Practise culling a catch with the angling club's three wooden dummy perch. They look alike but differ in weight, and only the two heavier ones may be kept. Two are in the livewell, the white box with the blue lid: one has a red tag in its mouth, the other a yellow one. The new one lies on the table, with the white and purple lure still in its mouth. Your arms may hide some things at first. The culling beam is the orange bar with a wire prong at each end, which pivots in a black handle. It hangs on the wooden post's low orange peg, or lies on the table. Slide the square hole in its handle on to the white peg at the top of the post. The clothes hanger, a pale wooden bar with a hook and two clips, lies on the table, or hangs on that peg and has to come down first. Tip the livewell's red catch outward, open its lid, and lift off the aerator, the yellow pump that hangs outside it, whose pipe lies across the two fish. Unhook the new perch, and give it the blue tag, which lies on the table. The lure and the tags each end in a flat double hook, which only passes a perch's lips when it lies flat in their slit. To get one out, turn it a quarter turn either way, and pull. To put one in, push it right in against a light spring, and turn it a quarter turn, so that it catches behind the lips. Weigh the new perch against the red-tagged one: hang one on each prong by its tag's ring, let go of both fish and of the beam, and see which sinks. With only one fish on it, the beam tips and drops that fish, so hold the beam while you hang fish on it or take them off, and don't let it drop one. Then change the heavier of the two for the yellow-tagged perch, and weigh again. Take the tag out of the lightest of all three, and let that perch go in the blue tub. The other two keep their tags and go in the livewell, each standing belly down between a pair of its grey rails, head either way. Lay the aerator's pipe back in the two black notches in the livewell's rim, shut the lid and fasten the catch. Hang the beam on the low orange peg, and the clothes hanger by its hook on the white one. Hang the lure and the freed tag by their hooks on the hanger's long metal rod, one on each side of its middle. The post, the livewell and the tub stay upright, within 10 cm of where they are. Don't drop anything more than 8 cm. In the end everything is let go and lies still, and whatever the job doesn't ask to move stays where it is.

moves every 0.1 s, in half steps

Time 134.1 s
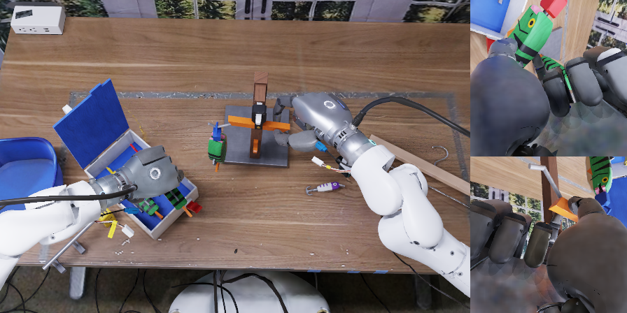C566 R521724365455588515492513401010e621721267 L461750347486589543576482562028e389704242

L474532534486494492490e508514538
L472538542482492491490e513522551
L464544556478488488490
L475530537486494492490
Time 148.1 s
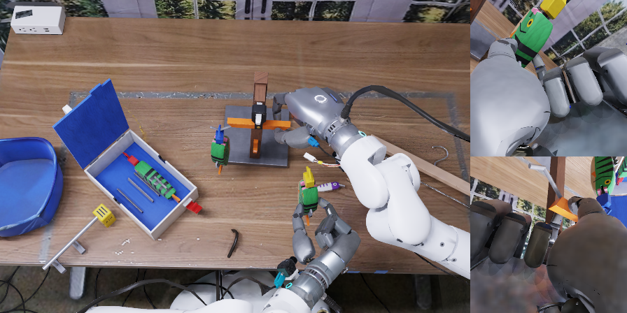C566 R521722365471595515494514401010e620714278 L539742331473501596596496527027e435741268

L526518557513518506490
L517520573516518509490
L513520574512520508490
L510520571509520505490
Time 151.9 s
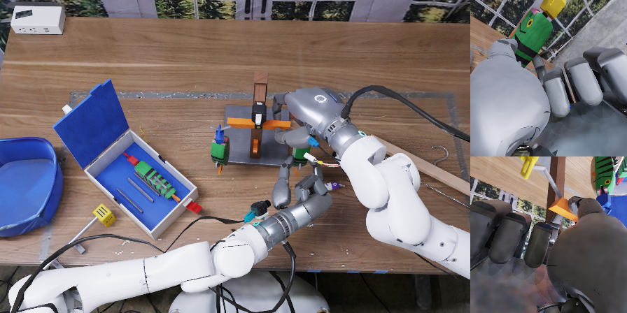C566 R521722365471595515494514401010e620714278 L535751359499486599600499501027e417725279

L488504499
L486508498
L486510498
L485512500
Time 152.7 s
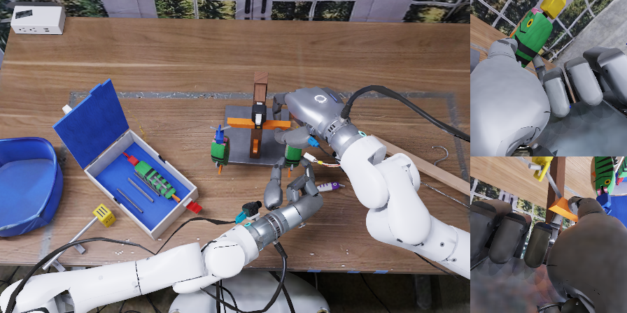C566 R521722365471595515494514401010e620714278 L531753359499486599600499501027e414724277

L495510496e495492505
L497508497e496492505
L498504499
L498504499
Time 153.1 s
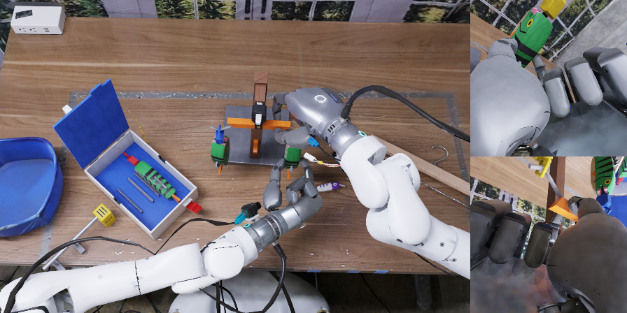C566 R521722365471595515494514401010e620714278 L531754359499486599600499500027e413723277

L498504499
L496504499
L496504499
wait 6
L500500500500500500521
L500500500500500500521
L500500500500500500518
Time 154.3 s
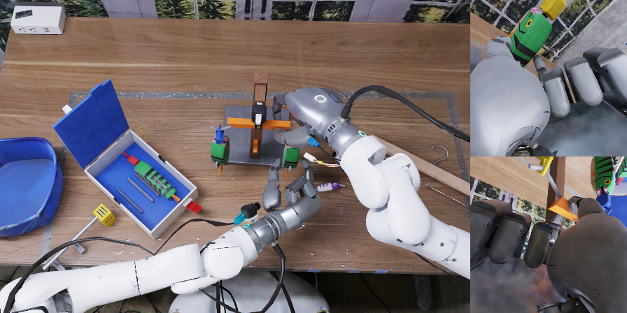C566 R521722365471595515494514401010e620714278 L531754359499486599600499500042e413723277

hold
hold
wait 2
R500500500500500500522
R500500500500500500522
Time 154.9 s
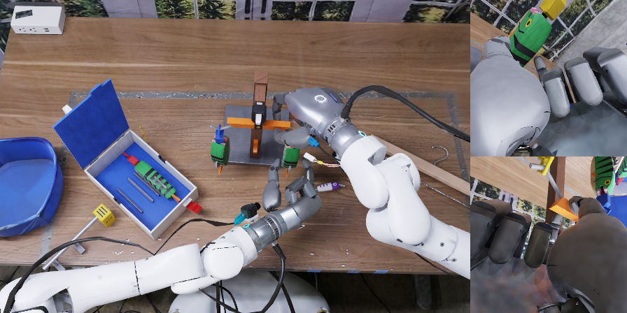C566 R521722365471595515494514401019e620714278 L531754359499486599600499500044e413723277

R500500500500500500516
hold
hold
hold
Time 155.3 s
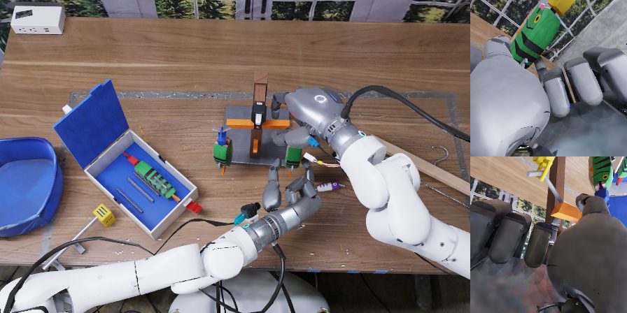C566 R521723365471595515494514401027e620714278 L531754359499486599600499500044e413723277

hold
L501502482
L501504465
R504484499 L502510453
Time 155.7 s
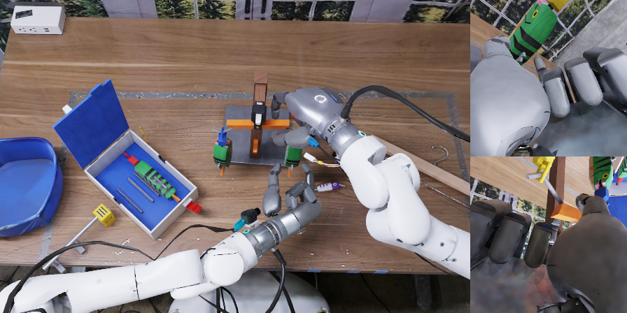C566 R521723365471595514494513401027e620714278 L531754355499485599600499501044e413724276

R509472496 L501510459
R511464499 L501508467
R506476500 L501506482
R504480499 L502504484
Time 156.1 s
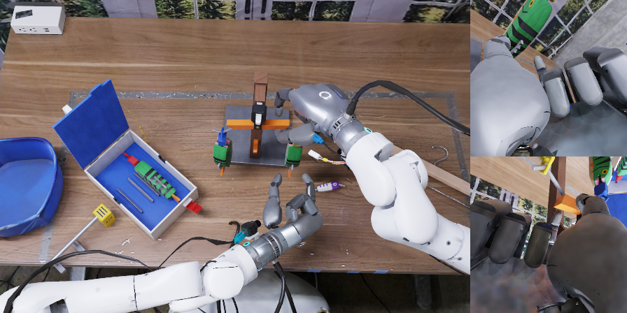C566 R522718364471595514494513401027e621712278 L531755350499485599600499501044e412724274

R505482497 L500504485e496492505
R506478500 L501506482e496492505
R506480500 L500504484
R506480500 L502502484
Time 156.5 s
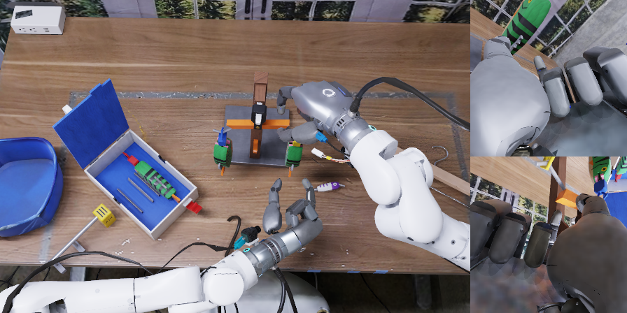C566 R523715364471595514494513401027e622711279 L531756347499486599600499501044e411724274

R504480499 L502502486
R502484499 L501504488
R502490501 L500504492
R502496501 L499502496
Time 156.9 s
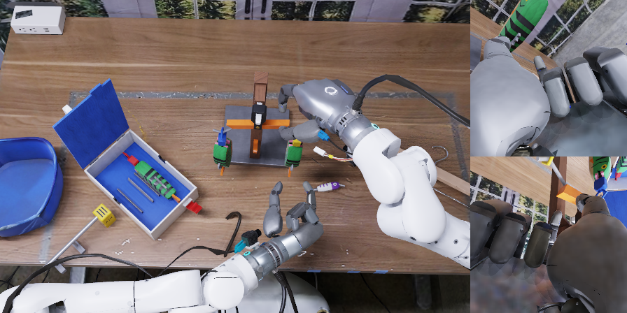C566 R524713363471595515494513401027e622710280 L531756345499486599600499500044e411724274

hold
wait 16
R493512502499502487500
R486522505496502478500
R481518503496500478500
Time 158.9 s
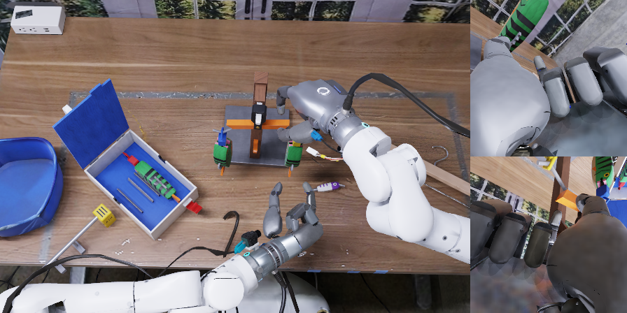C566 R523716364481597513494512401028e620707284 L531756345499486599600499500044e411724274

R488516505499500489500
R493514504
R497518503
R497518503
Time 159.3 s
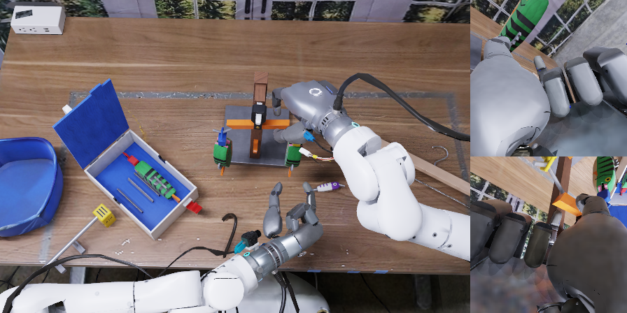C566 R521719364483598513495512401028e618706287 L531756345499486599600499500044e411724274

R497518503
R498512501
R498508501
R498506501
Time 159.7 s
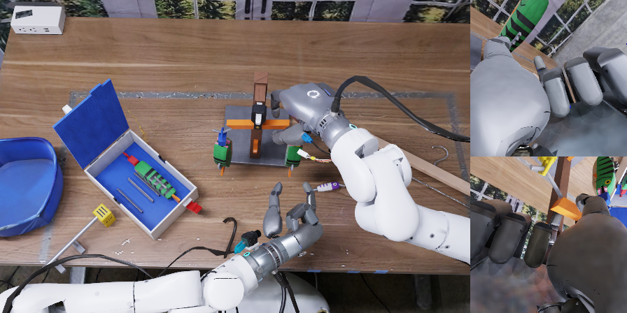C566 R521721365483598513495512401028e618707287 L531756345499486599600499500044e411724274

R499506502500502500471
R499504502500502500471
R499502502500500500492
R500502500500500500492
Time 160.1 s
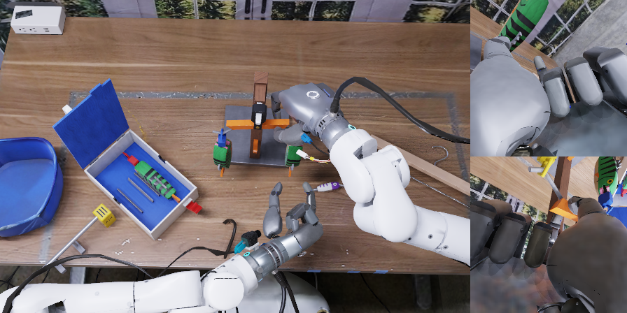C566 R521721365483598514494513401010e618708287 L531756345499486599600499500044e410723273

R500502500500500500492
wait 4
L471506507501508498500
L441510511502516494500
L431514518501514496500
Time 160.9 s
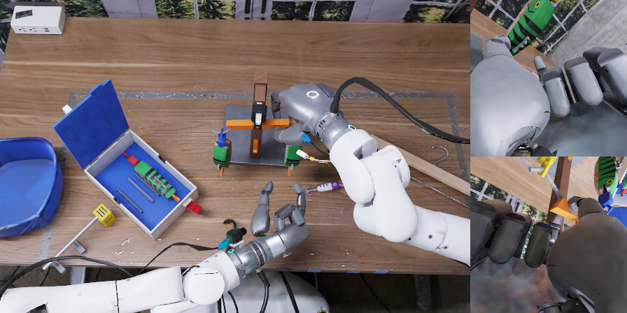C566 R521721365483598514494513401010e618708287 L524757346506485599600496493044e404719270

L434514515503514497500
L432510513503516497500
L432516515502512499500
L431512510504510499500
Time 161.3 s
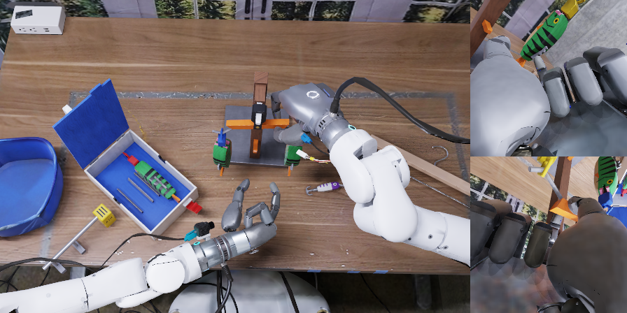C566 R521721365483598514494513401010e618708287 L512759347516483597598493483044e397711266

L429510503504508501500
L431514502503506503500
L439512494505504504500
L444510491507502504500
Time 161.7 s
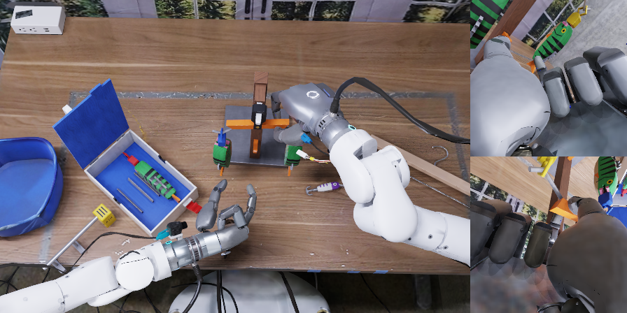C566 R521721365483598514494513401010e618708287 L499760347520480596598495478044e393706262

L448512492505500505500
L458508493
L476506496
L488502507501500502500
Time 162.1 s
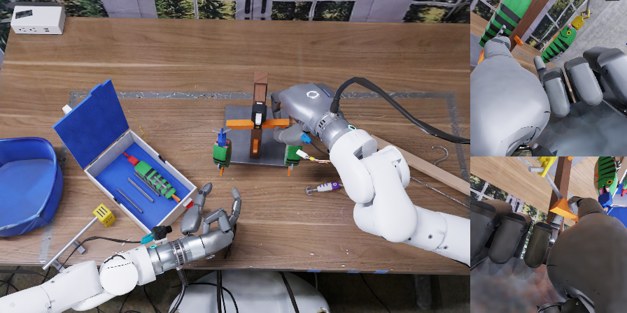C566 R521721365483598514494513401010e618708287 L492761346520479596598498479044e391703259

L491498516
L492494523
L492492523504500501500
L495492519
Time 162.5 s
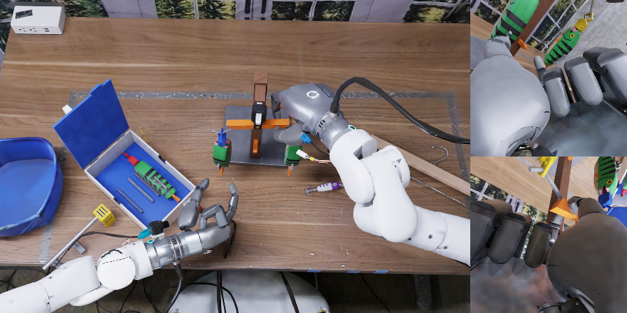C566 R521721365483598514494513401010e618708287 L491761349521478595598499478044e391703260

L495494517
L495494517
L495494517
L497494512
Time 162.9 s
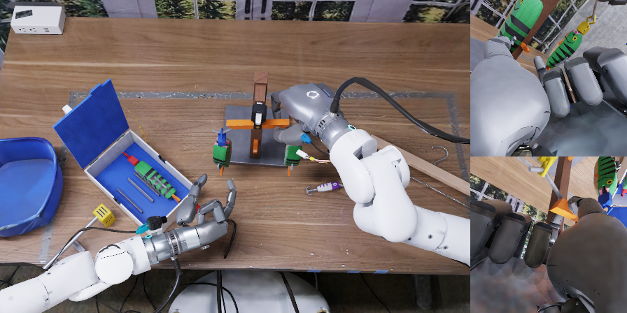C566 R521721365483598514494513401010e618708287 L490761351521478595598499478044e391703260

L500494506
L501496504
L501496504
L501496504
L501496504
L501496504
hold
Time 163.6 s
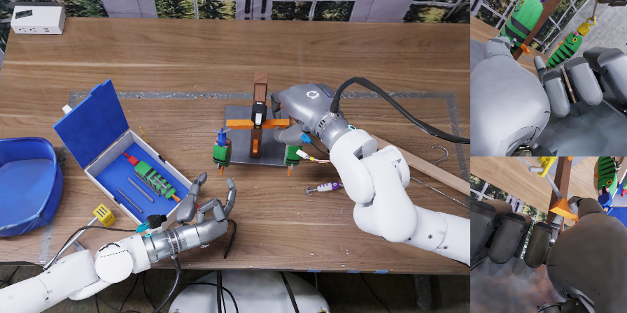C566 R521721365483598514494513401010e618708287 L490760351521477595598499478044e391703261

hold
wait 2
L503496519501502502500
L504492532
L502488538501502502500
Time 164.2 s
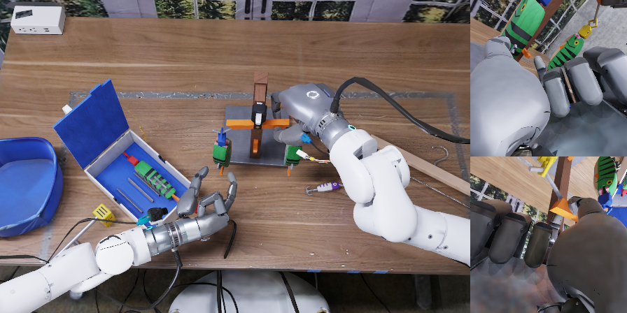C566 R521721365483598514494513401010e618708287 L490759355523477595597500477044e392703263

L502494530
L501496525
L503496519
L502496517
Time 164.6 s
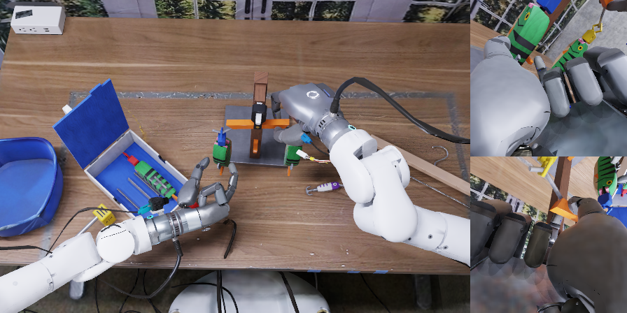C566 R521721365483598514494513401010e618708287 L491758360523477595597501476044e393704265

L502496515
L502498515
L503500511
L502500509
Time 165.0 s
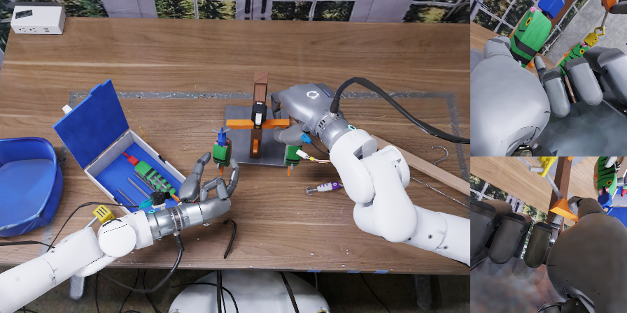C566 R521721365483598514494513401010e618708287 L492758362523477595597501476044e394704266

L500500506
L499500504500500500460
L499500502500502500460
L500500500500502500476
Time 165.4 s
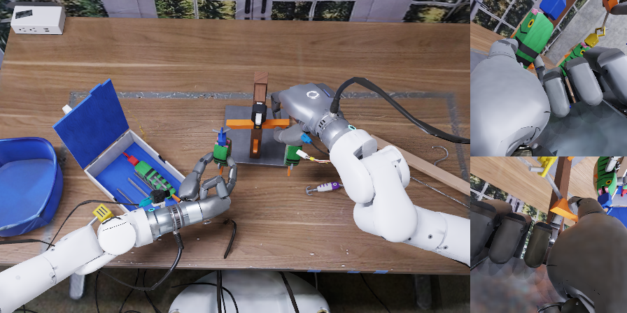C566 R521721365483598514494513401010e618708287 L492757363524477594597501476027e394704267

L500502500500500500476
L500502500500500500476
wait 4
L492492500
L483484502
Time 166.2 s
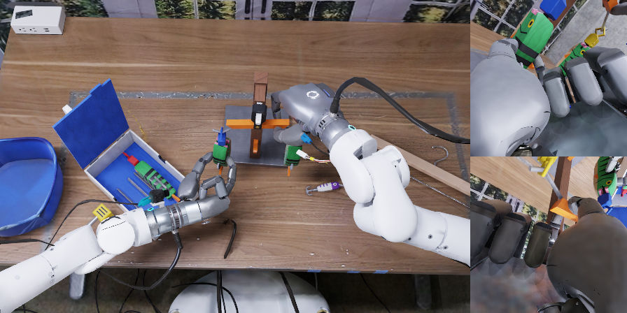C566 R521721365483598514494513401010e618708287 L491757363524477594597501476027e394704266

L468482502
L464480505
L457494490
L452504477500498500490
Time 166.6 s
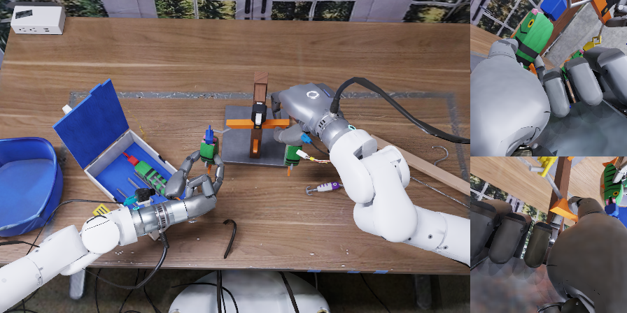C566 R521721365483598514494513401010e618708287 L483755362524477594597500475027e391700263

L464490465485492494490
L477468463472484488490
L495444465469484485490
L502442476474486481490
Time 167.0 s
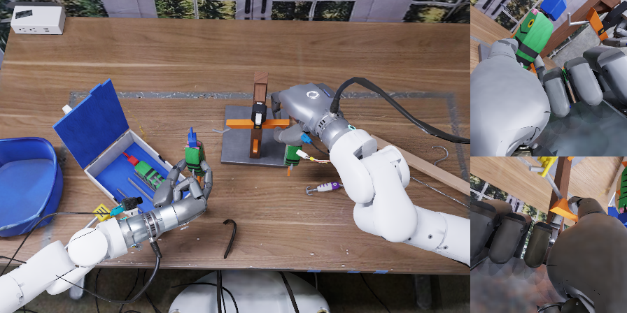C566 R521721365483598514494513401010e618708287 L478749357512493599599489487027e387692255

L502458484484492491490
L495462480476490496490e499506413
L484450477464484494490e498490392
L479422469456480488490e498486371
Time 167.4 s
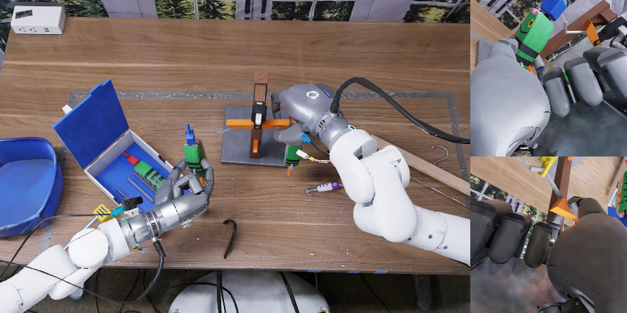C566 R521721365483598514494513401010e618708287 L478748356507500600598483493027e386692251

L477396463447474483490e498494354
L473384453439472479490e500504349
L469372446432468475490e501510351
L452372441426464474490e501506359
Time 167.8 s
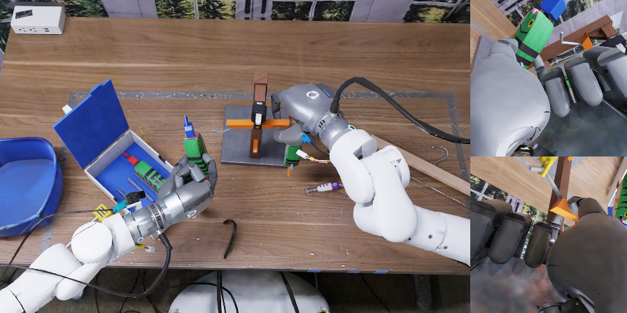C566 R521721365483598514494513401010e618708287 L479743357500514599597476504027e387695244

L435378435422462475490e501500376
L423398431421464476490e499492398
L422414429423466479490e496484424
L427442432430472483490e496480455
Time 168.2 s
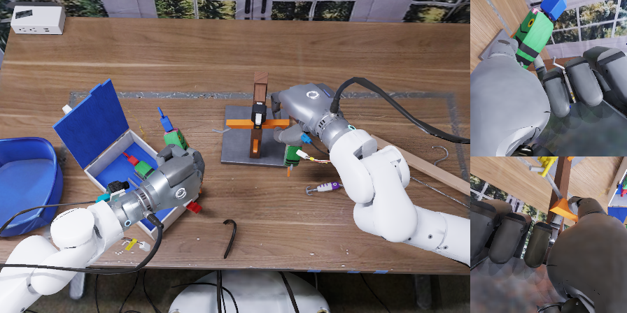C566 R521721365483598514494513401010e618708287 L470734353486550585590470532027e387695235

L441464451443478489490e495478486
L450498486458482493490
L449530513466482495490
L448550515468484495490
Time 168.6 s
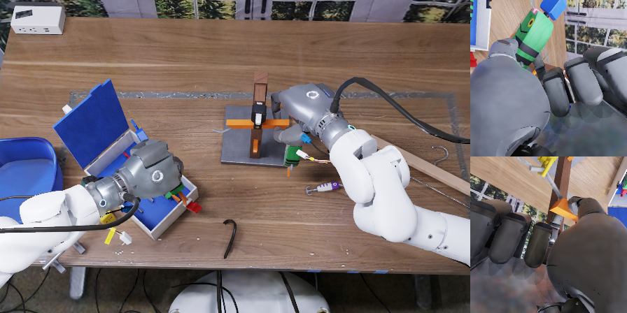C566 R521721365483598514494513401010e618708287 L461736349481575563583478552027e386690237

L451558512469486498490e499492533
L464546509477488500490e501506527
L468544510478490498490
L464552509472490495490
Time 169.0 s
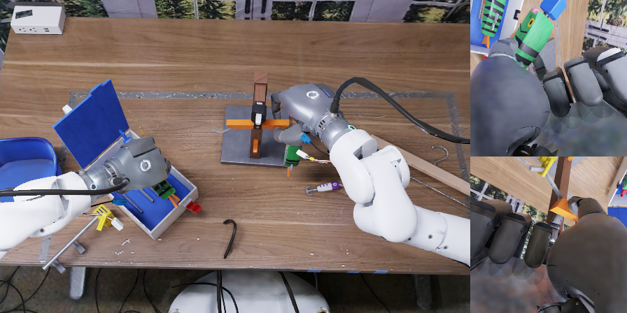C566 R521721365483598514494513401010e618708287 L453745351478586546578486561027e386688243

L462546510478490498490e499476533
L460548510477488500490e501506534
L462554508472488496490
L466544511476490498490
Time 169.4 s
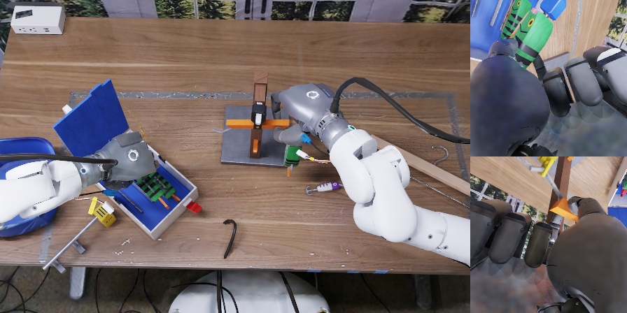C566 R521721365483598514494513401010e618708287 L446755353477593529572496569027e386687250

L464548509478490498490e512564532
L469554508476490496490e520584534
L468552510478488496490
L480542511488492497490
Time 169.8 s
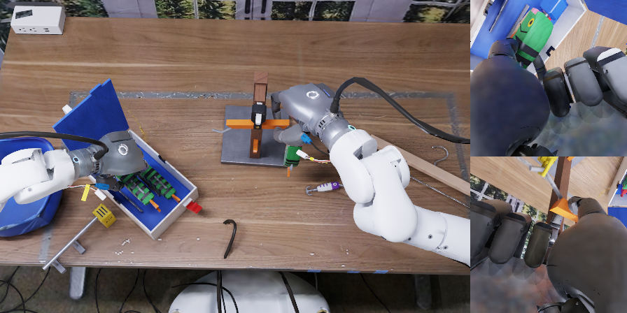C566 R521721365483598514494513401010e618708287 L440765354477596514567506574027e389699256

L493540504494498498490
L499538498e515538506
L500528500e514536502
L498520501
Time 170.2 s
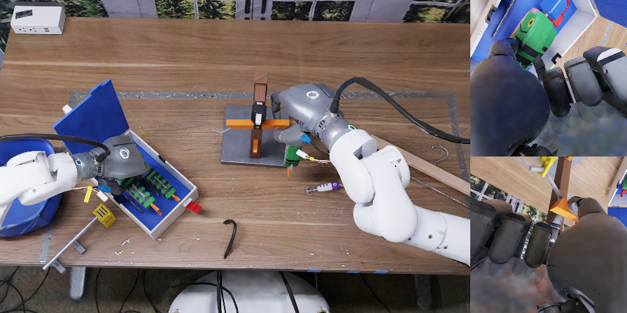C566 R521721365483598513494513401010e618708287 L439772354478597511567507574027e392704258

L495516503498498499490
L499514502
L500516500
L498516499
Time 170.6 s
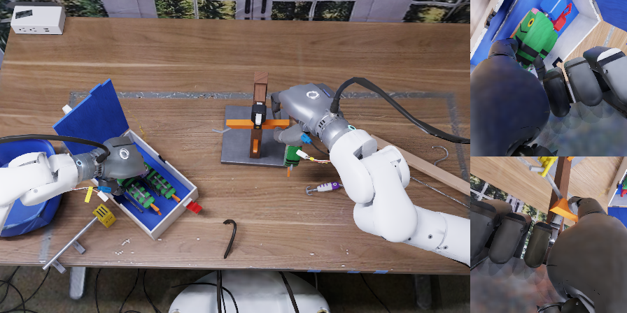C566 R521721365483598513494513401010e618708287 L439775355478597511567507574027e392706258

L499516498
L501512498
L503506497e506512500
Le504510499
